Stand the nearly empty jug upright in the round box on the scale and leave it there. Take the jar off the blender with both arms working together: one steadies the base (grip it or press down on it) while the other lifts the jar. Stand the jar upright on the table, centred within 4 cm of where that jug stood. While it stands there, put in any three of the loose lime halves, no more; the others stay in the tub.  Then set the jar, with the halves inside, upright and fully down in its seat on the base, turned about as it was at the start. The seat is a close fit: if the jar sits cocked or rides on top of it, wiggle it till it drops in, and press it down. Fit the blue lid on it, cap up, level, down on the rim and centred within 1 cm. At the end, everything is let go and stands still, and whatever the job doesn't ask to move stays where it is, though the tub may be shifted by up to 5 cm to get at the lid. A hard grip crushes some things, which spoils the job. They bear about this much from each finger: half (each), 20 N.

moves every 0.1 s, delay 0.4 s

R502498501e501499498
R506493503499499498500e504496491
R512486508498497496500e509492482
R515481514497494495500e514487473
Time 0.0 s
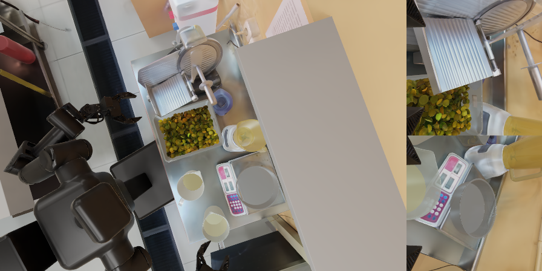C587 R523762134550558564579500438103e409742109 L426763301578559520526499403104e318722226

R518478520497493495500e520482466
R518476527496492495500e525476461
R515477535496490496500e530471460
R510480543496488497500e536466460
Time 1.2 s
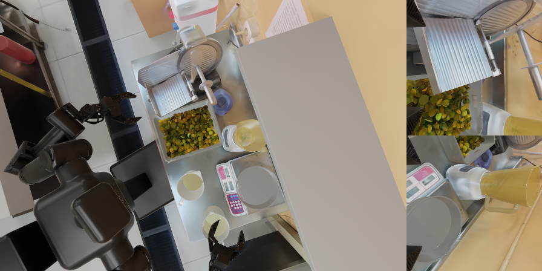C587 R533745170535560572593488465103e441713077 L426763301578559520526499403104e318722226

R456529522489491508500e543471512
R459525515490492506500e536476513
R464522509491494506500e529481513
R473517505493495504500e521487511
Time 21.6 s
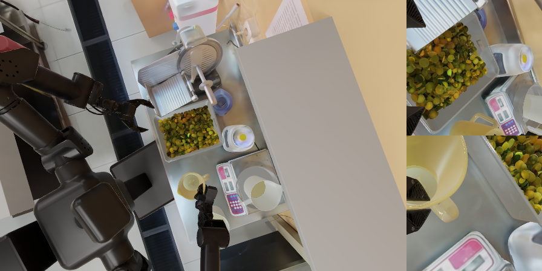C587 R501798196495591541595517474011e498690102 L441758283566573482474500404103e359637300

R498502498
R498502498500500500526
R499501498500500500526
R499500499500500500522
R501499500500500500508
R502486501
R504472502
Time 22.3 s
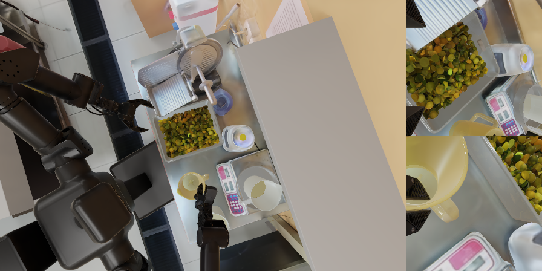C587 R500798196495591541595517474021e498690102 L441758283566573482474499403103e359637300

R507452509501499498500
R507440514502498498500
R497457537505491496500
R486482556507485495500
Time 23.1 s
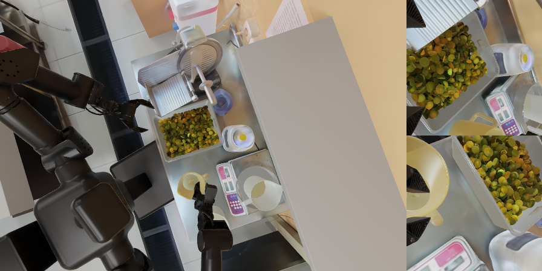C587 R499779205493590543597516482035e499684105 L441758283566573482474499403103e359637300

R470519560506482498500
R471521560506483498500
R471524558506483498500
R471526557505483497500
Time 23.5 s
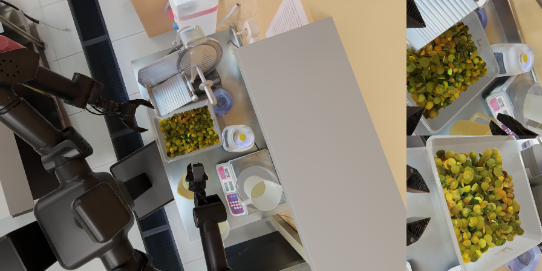C587 R488782230486587548599511510035e509687127 L441758283566573482474499403103e359637300

R475525548504486497500
R478521542504488498500
R487516527503492499500
R491510517501495500500
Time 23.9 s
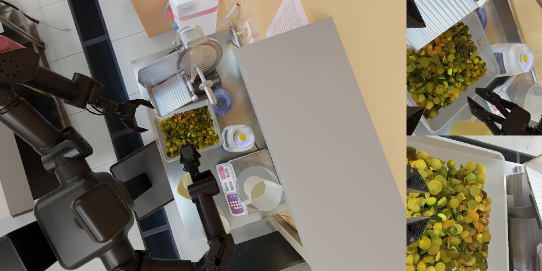C587 R477790255477583551594505535035e510694150 L441758283566573482474499403103e359637300

R497506507
R498502504
hold
hold
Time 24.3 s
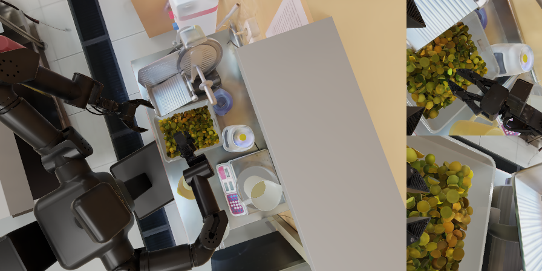C587 R469797269471581551587501549035e507699166 L441758283566573482474499403103e359637300

hold
hold
R499505502
R499510503
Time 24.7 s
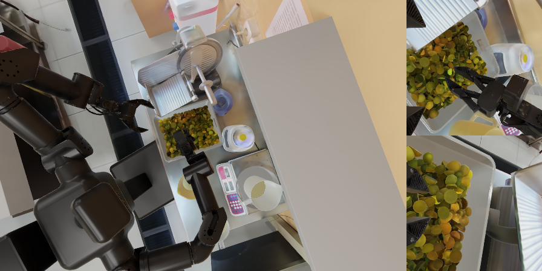C587 R469798270470581550587501550035e506700168 L441758283566573482474499403103e359637300

R497520505
R497528507
R496529505
R496526504e490522505
R497518503e492518501
R496511503
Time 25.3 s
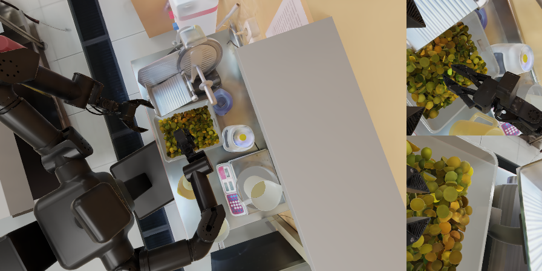C587 R469803273470581551587500550035e504703170 L441758283566573482474499403103e359637300

R499504502
hold
hold
hold
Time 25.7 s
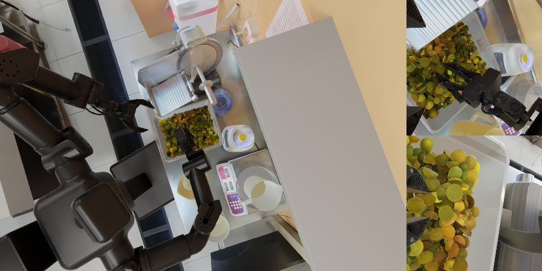C587 R467813274470581550587501550035e501710172 L441758283566573482474499403103e359637300

R500499501501500500495
R500499501501500500495
R501500500500500500494
R500500500500500500494
R500499500500500500494
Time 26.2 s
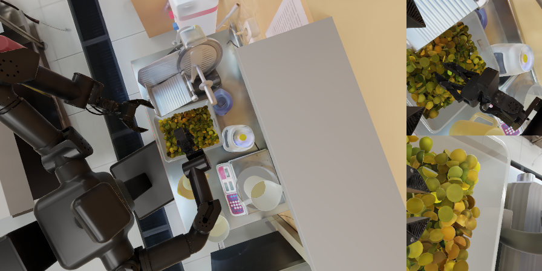C587 R467813274470581550587501550035e500711173 L441758283566573482474499403103e359637300

R500499500500500499494
R501499500500500499494e499505496
R501499500500500500494e499506496
R498500500500501501494
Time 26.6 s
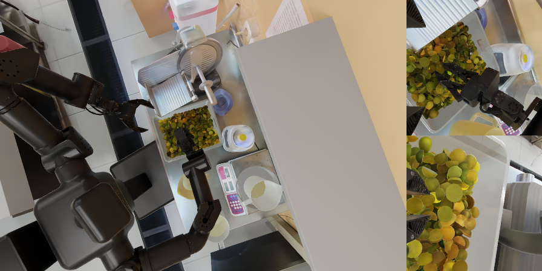C587 R467813274470581551587501550028e500712172 L441758283566573482474499403103e359637300

R499501500500500500494
R500501500500500500494
R500501500500500500494
R500500500500500500494
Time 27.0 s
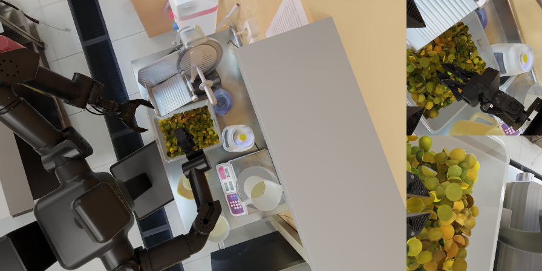C587 R468813275471581551587500550022e500712172 L441758283566573482474499403103e359637300

R501500500500500500495
R501500500500500500495
R501492498500500500507
R502485497
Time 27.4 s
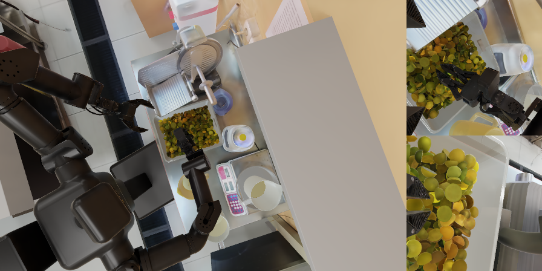C587 R467813275470581551587500550017e500713172 L441758283566573482474499403103e359637300

R505465494500500499500
R507451489499500499500
R511444477496499497500
R512446466493499496500
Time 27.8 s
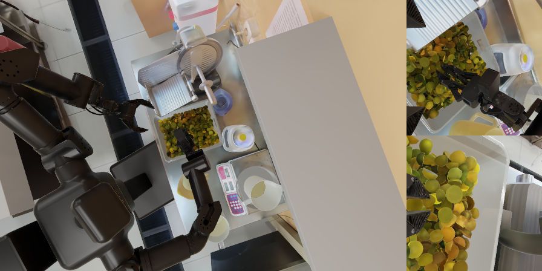C587 R467812274470581550587501550017e501711170 L441758283566573482474499403103e359637300

R514452457491499495500
R515458453490499494500
R516468448489499494500
R517475445488499494500
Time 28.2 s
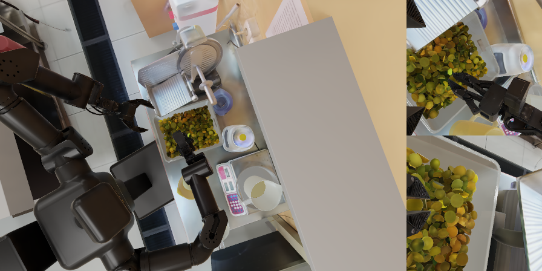C587 R469795265471584545587503550017e507700164 L441758283566573482474499403103e359637300

R517484441487499494500
R517489439487499494500
R517494438487499495500
R517496439487499495500
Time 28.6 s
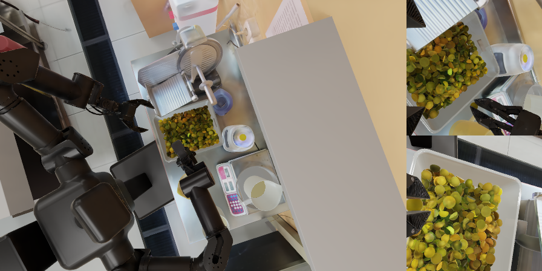C587 R474781244477593530586506550017e511685155 L441758283566573482474499403103e359637300

R514497447489499495500
R512497456491499496500
R508498471494499498500
R506499482496500498500
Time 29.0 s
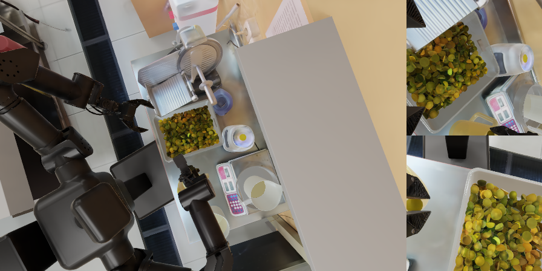C587 R481778219483598511586509550017e511676146 L441758283566573482474499403103e359637300

R502500491
R500500497
hold
hold
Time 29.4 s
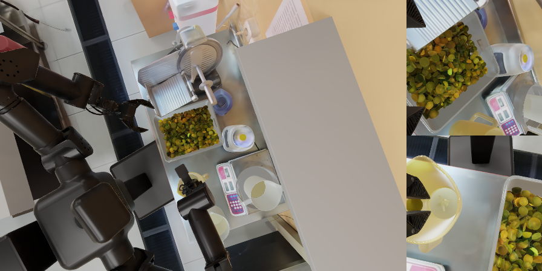C587 R485777203488599500586511549017e511672140 L441758283566573482474499403103e359637300

hold
R500507499
R499515498501500501500
R496534497
R494549495501500503500
R490561493500500503500
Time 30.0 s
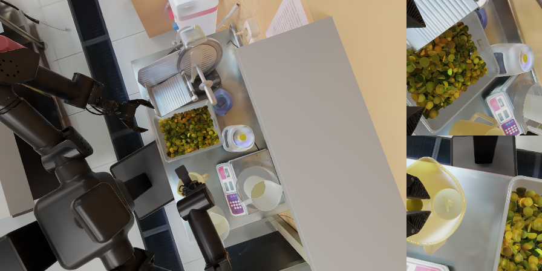C587 R485777202488599499586511549017e511672140 L441758283566573482474499403103e359637300

R489565491
R488563492
R488561493
R490551495
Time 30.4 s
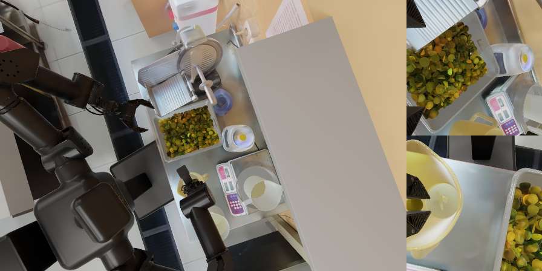C587 R485791202488599502586510550017e511680140 L441758283566573482474499403103e359637300

R491542495
R494528497
R495519497
R498509499
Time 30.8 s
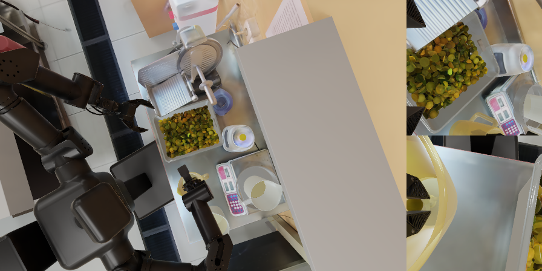C587 R483813201487599502586510550017e511693144 L441758283566573482474499403103e359637300

R499504500
hold
hold
hold
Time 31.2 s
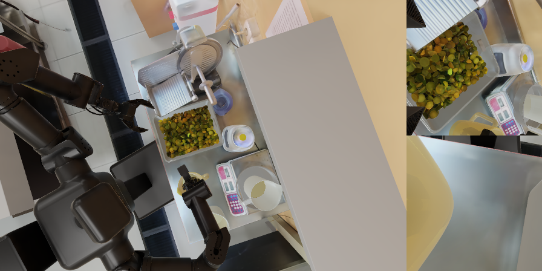C587 R480825199486599500586512549017e509701147 L441758283566573482474499403103e359637300

R499500501500500500526
R499500500500500500526
R500495500500500500521
R501490500500500500508
R504470502
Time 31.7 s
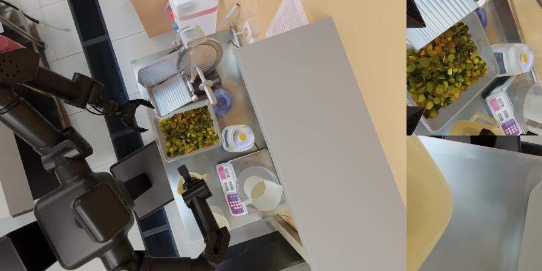C587 R480826199486599501586512549019e509701147 L441758283566573482474499403103e359637300

R507452504
R511437508
R512431507
R513428508
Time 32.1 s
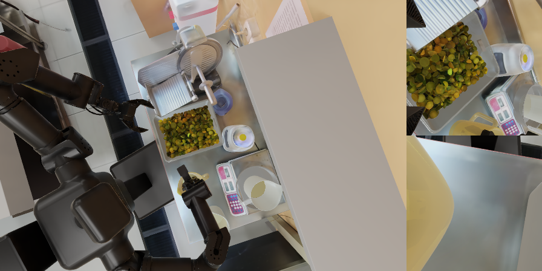C587 R480825199486599500586512550042e509701147 L441758283566573482474499403103e359637300

R513428508
R506440523504503498500
R499453538507506498500
R488483553510508499500
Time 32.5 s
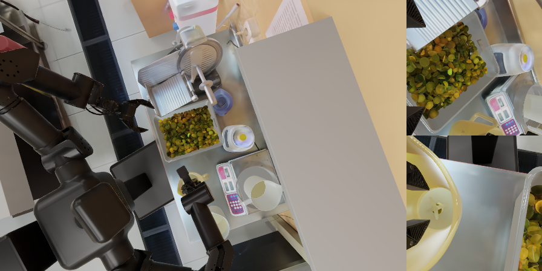C587 R482799199485599499586514549042e511686142 L441758283566573482474499403103e359637300

R481506562511510499500
R473522559510511501500
R473525559510510501500
R473529556509510501500
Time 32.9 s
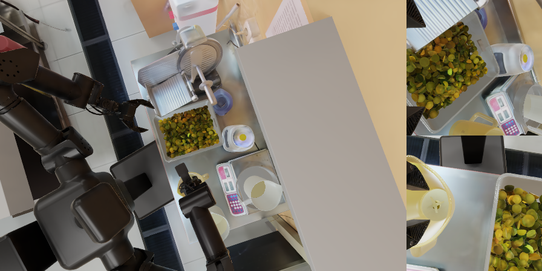C587 R482779210487599506589509544042e511676142 L441758283566573482474499403103e359637300

R473531555509510501500
R476530546508509502500
R479528539506508502500
R486520525504505501500
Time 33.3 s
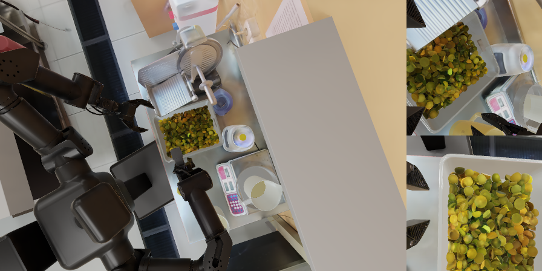C587 R475785231490597522595503532042e511684154 L441758283566573482474499403103e359637300

R489513515502503500500
R496506506
R497502502
hold
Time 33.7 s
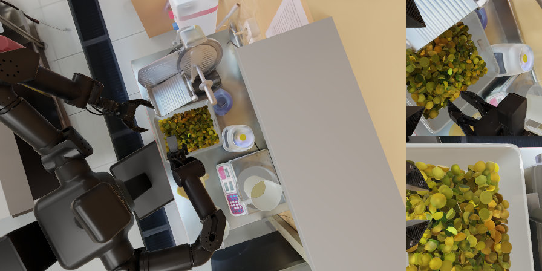C587 R467796252493593535598500519042e507697166 L441758283566573482474499403103e359637300

hold
hold
R499505501
R499510503
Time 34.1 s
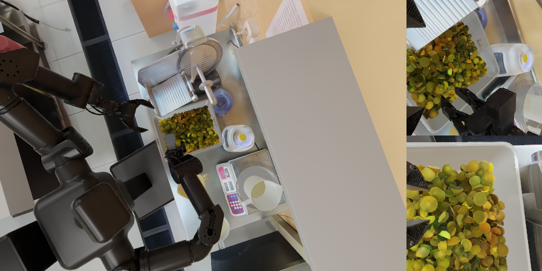C587 R464799256494593537599500517042e505701169 L441758283566573482474499403103e359637300

R498521506
R497529508
R496529506
R496525504
R498517503
R499513501e495513499
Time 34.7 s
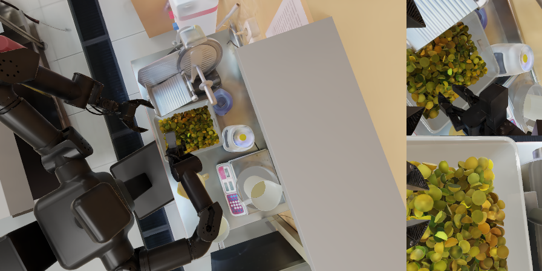C587 R464804258494593537599500517042e503704171 L441758283566573482474499403103e359637300

R500506501e497510497
R498502500
hold
hold
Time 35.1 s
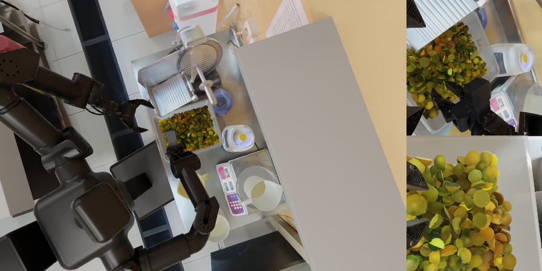C587 R463812260494593537599500517042e501708174 L441758283566573482474499403103e359637300

hold
hold
hold
hold
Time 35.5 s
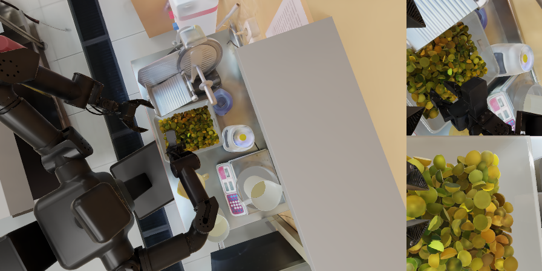C587 R463814260494593537599500517042e500711174 L441758283566573482474499403103e359637300

R500500500500500501495
R500499500500500501495
R501499500500500500494
R500499501500500500494
R500499501500500500494
R500499501500500500494e499506497
